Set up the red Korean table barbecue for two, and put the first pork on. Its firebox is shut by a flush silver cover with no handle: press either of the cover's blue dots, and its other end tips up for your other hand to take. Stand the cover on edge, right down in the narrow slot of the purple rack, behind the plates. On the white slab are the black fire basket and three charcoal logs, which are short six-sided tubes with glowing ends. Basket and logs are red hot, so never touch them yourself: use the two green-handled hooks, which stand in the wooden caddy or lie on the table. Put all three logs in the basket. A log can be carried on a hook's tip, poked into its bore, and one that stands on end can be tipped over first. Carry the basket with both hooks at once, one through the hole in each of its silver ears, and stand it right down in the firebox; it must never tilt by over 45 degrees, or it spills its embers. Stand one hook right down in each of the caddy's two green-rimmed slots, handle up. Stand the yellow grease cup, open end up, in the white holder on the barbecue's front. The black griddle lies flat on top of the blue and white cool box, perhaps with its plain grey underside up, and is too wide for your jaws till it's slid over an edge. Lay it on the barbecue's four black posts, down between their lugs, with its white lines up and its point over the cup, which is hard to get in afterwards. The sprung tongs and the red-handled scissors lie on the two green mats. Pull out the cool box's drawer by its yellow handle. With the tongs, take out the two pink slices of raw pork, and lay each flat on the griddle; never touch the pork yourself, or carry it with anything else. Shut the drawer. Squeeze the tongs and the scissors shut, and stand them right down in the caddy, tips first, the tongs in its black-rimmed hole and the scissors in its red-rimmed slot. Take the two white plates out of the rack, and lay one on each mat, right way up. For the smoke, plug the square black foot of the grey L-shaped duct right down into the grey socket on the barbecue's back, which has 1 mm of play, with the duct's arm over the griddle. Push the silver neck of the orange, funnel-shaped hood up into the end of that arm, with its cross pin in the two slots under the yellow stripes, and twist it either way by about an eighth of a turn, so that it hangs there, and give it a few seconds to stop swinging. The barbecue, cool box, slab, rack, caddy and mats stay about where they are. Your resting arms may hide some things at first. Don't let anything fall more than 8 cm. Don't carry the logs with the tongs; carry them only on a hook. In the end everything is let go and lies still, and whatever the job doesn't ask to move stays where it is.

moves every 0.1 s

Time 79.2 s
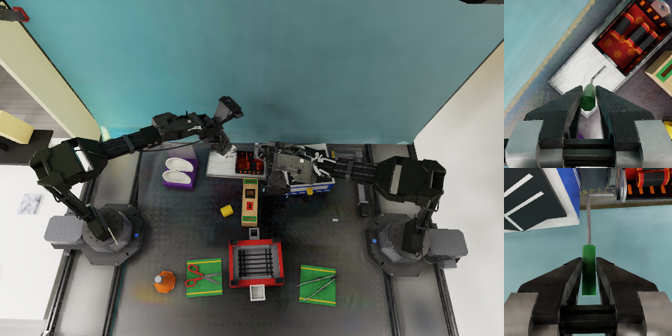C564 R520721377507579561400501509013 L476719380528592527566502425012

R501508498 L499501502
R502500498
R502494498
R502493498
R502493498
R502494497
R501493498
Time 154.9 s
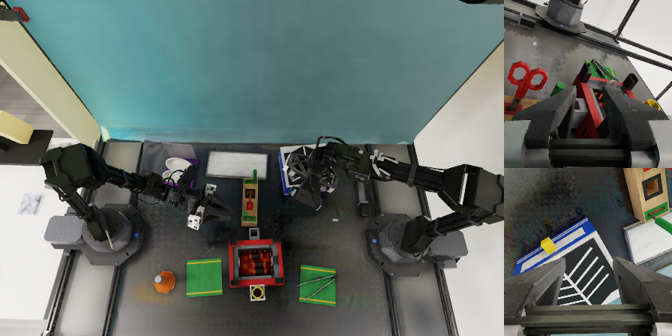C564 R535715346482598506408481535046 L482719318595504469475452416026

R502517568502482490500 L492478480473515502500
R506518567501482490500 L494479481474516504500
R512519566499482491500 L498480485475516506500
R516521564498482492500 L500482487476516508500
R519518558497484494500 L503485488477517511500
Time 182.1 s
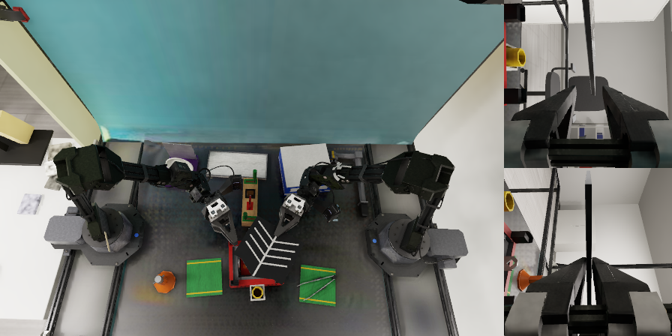C564 R516707300448500414500400500004 L488707297559500419500400499026

hold
L503499495
L507499491499500500500
L507498491
L507499489
L508498490
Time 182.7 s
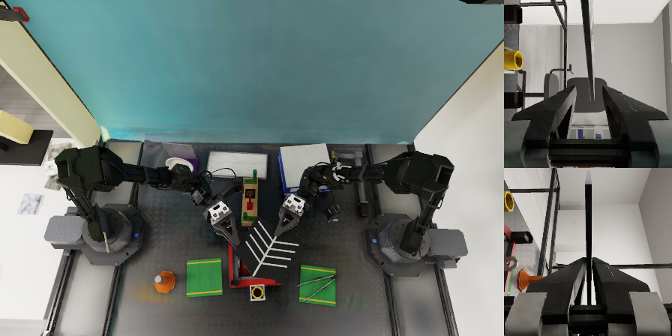C564 R516707299448500414500400500004 L490707294560500420500400500026

L508499490
L506499492
L506499493
L506499492
L507499492
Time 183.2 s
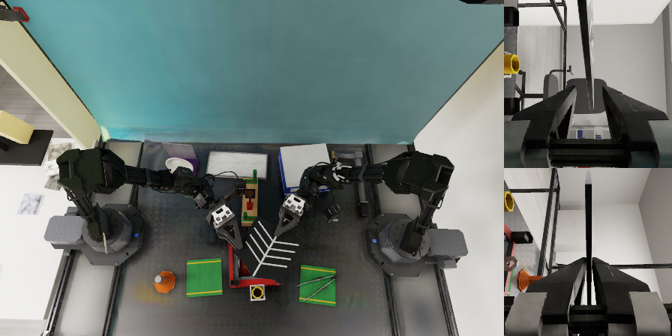C564 R516707299448500414500400500004 L492707292560500420500400500026

L505499493
L504498496
L503499498
L502499498
L502500498
L502500498
L501499498499500500474
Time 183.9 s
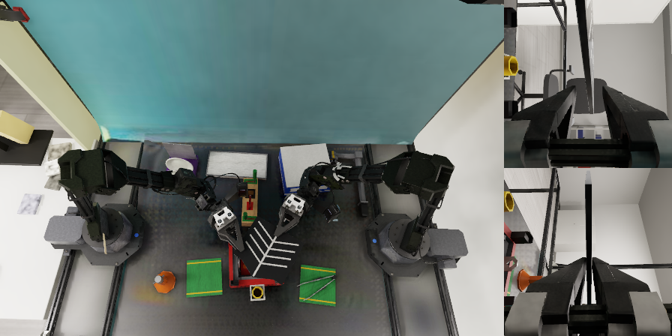C564 R516707299448500414500400500004 L493707291560500420500400500020

L501500499499500500474
L500499499500500500487
hold
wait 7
R500499500500500501519
R499499501500500501519
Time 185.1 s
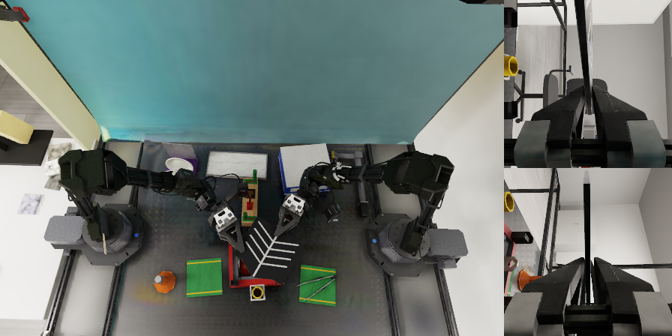C564 R516707300448499414500400500015 L493707290560500420501400500004

R506500510500500500514
R512501522 L500498499
R513502531500505497500
R511501536499510494500 L500498500
R504502531496517488500 L500498500
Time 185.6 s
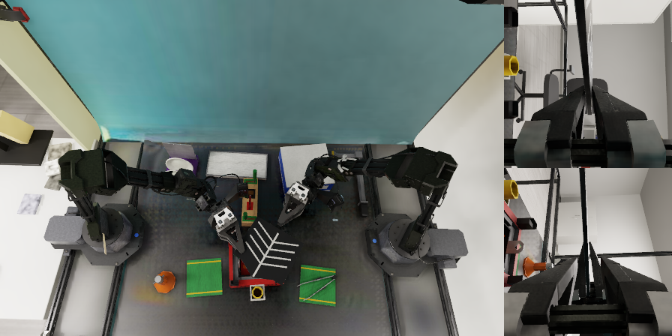C564 R519707310442500418496400502022 L493707290559500420501400500004

R499502527494523485500
R494504525493526483500
R493506523492527481500
R493509522490527481500 L499495496500495500497
R493511520489527481500 L497491492500490500497
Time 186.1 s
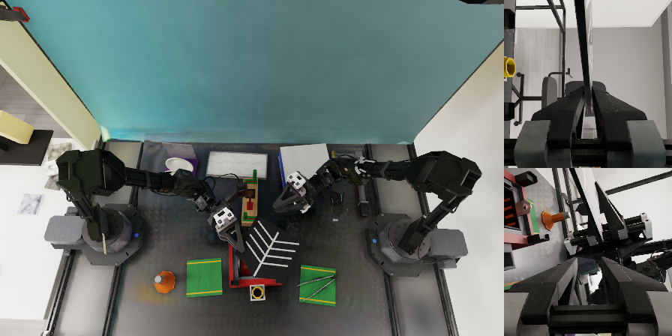C564 R515709321417511445474406521022 L493706290562499422500400501004

R494513517487526481500 L494491486500481500497
R495514514486525481500 L492493481500475500497
R496515511485524481500 L492506480500473501497
R497516510484523481500 L491520481500472503497
R499517508483523482500 L492543485499475504497
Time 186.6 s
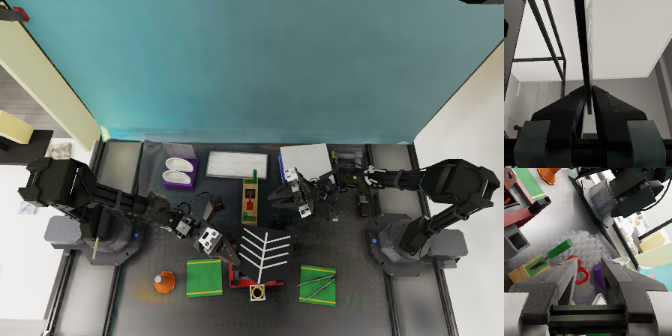C564 R512715328407527475463424554022 L490705281586497449497400500004

R501517508483524483500 L493558487499478504497
R503518505482523484500 L495562494499484504497
R504518504481523484500 L496558496500489503497
R506518503481523485500 L497547501501494502497
R507517502481524485500 L497539501502497502497
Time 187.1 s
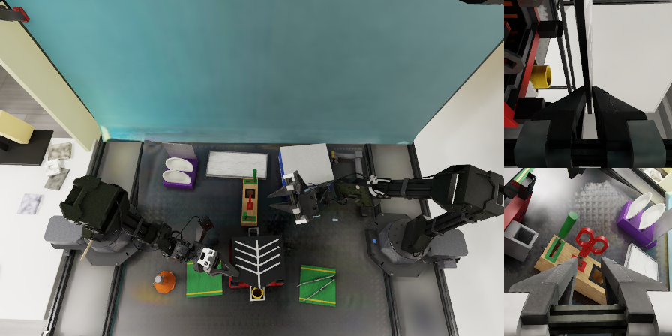C564 R512722330411545498474453584022 L489725278594498467499400501004

R509517501481524486500 L498524500
R511517500481523487500 L498514499
R512515500482524488500 L499508499
R512513500482524488500 L499507499
R513511500483525490500 L498507498
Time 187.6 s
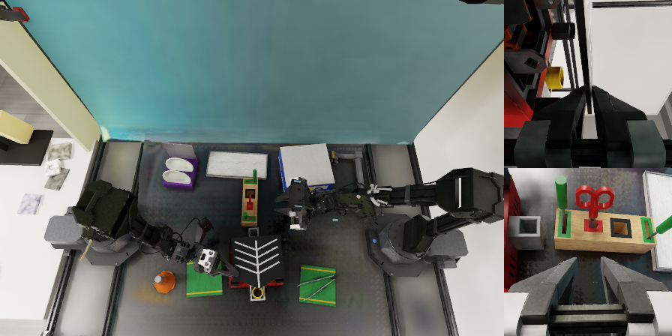C564 R518731330424564513505486599022 L489729278595499468499400501004

R512508504486525491500 L498507498
R512505507487526492500 L499505499
R513503509488528493500 L499504499
R515502510489529494500 L499502500
R515501511490529494500
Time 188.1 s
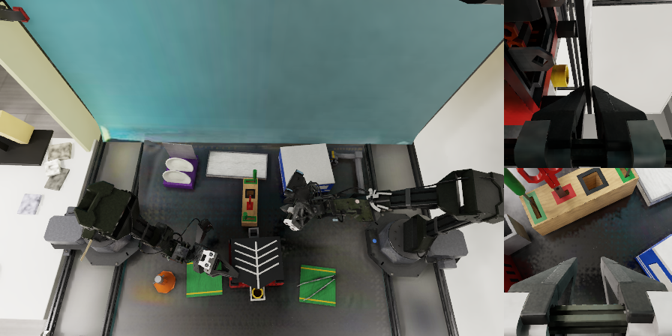C564 R524735333440576526544504590022 L489730278595500467500400500004

R517500513492529494500
R520502514492529494500
R524503514492529493500
R525502515493529492500
R529503517493530491500
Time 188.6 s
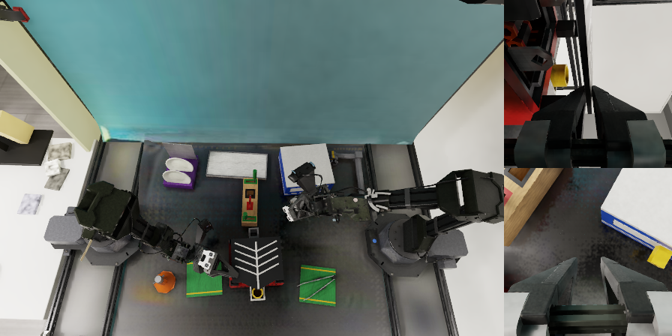C564 R533737337463586536581510558022 L489730278594500467500400500004

R530504519492530491500
R533505521493530490500
R533504521493528490500
R527502517495521492500
R521501514496516494500
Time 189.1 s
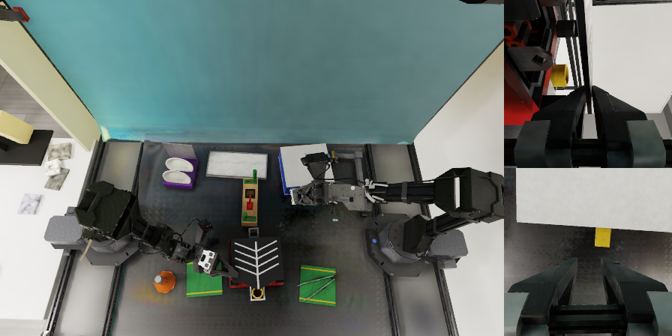C564 R547738343491594534599503516022 L489730278594500467500400500004

R512501510499509495500
R505500507501503497500
R502499505
R502500505
R501499505
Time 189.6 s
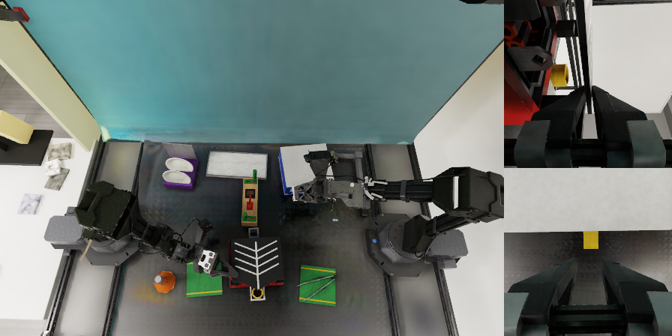C564 R549739344495594533599502510022 L489730278594500467500400500004

R501498505
R501500504
R501500504
R501500502
hold
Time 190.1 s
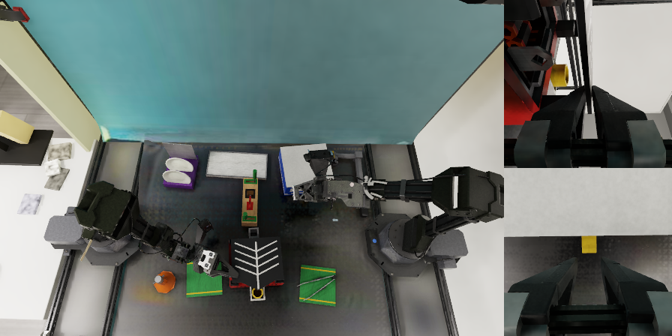C564 R550739345496594534599501510022 L489730278594500467500400500004

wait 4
L500502500
L499505499
L499508500
L499508499500500499497
L499505499
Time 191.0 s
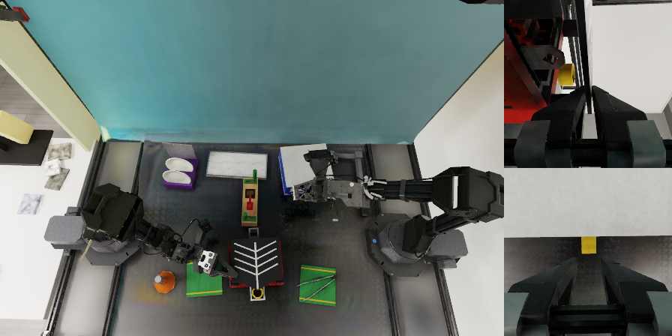C564 R550739345496594534599500510022 L488732278594500467500400500004

hold
hold
hold
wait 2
L500503498
L500505498
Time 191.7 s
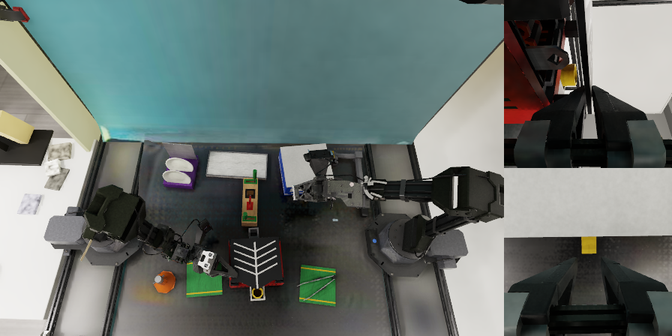C564 R550739345496594534599500510022 L488733278595500468500400499004

L501505499
L501504499
L502505498
L501504498
L501502499
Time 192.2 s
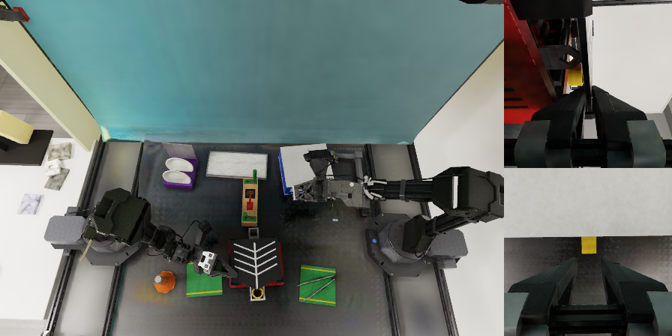C564 R550739345496594534599500510022 L488735278595499468499400500004

hold
L501501499
hold
L501502499
hold
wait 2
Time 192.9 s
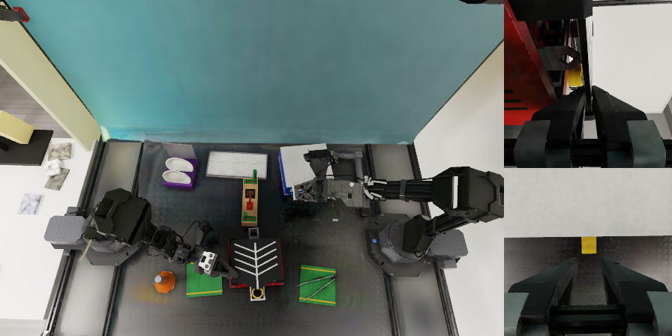C564 R550739345496594534599500510022 L488735278595499468499400500004

hold
R500506502499501500506 L500500499500500500514
R500512504499501500506 L500500500500500500512
R500517507500500500506 L490500504500500500508
R501518507 L482502507
R503518506 L476503510
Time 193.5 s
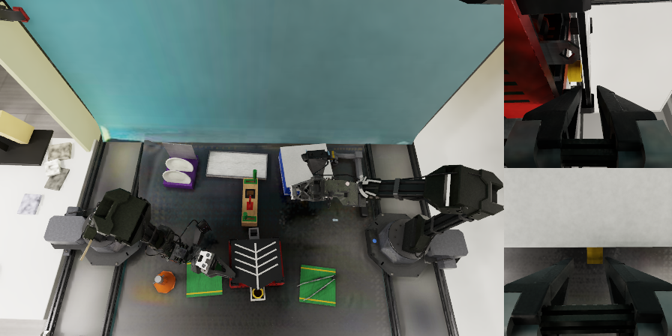C564 R548743348494594534599502511029 L485735279594499467498400500014

R505519505 L475502511
R505513503 L479490509
R505509501 L483479509
R505505500 L489466508501499500500
R506505499 L492462508503499501500
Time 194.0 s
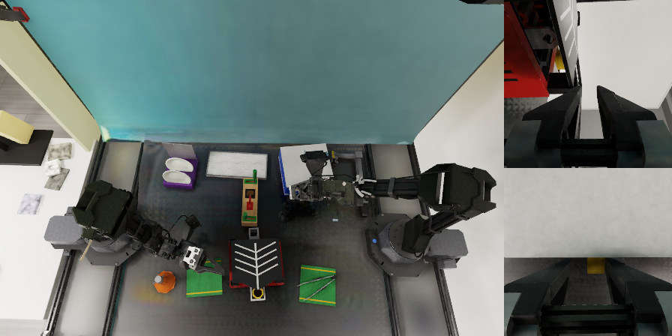C564 R548746349494594534599502511030 L478728280594499466499400499014

R506504499 L499463507511498503500
R506504499 L504467506518498504500
R504503500499501499471 L503474506525499506500
R503502500499501499471 L501478505528500507500
R501501500500500500484 L498483506530502507500
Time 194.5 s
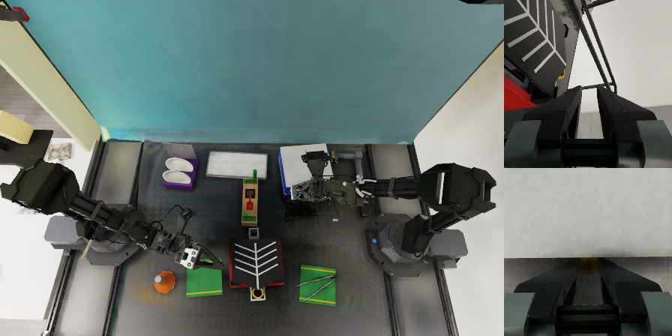C564 R549747349496594534599501510016 L478717282593518469506407465014

R501501499500500500485 L494487505530504508500
R500501500500500500485 L490489505529507508500
L487491504529508509500
L485492506529509509500
R501501499 L482493506528510509500
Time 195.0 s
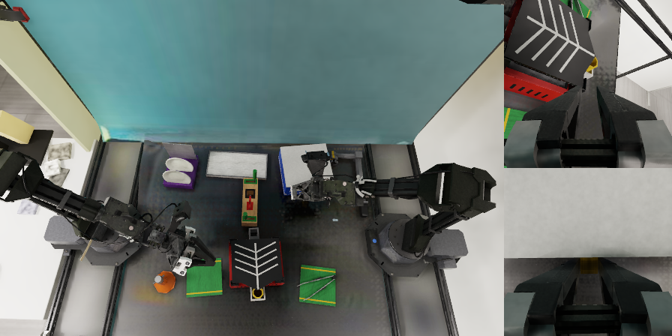C564 R549747349496594534599501510016 L472714285586544474510435425014

L478492507527512509500
L476491507527513509500
L472490509526515509500
L468490509526517510500
L463489510523518511500
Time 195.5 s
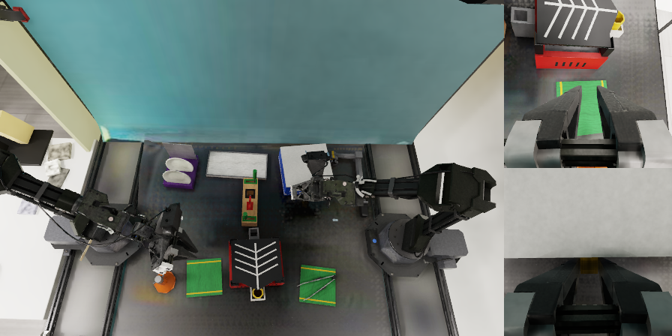C564 R549747349496594534599501510016 L461713289573564478498470405014

L460488511522518511500
L459487511519517510500
L460487511517516509500
R501502499 L468489509512513507500
L476491506509509505500
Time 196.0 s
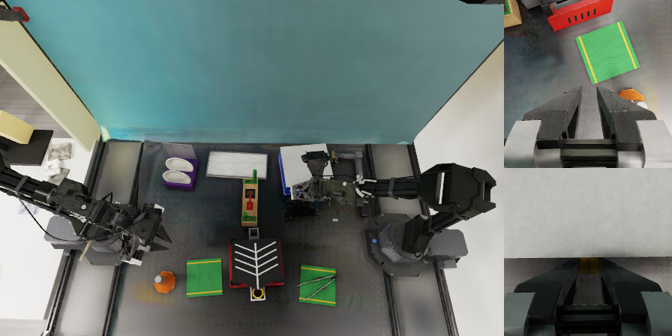C564 R549747349496594534599501510016 L442709294557580482474497404014

L489494504504504503500
L497494501
L502496500
L503496500
L504495500
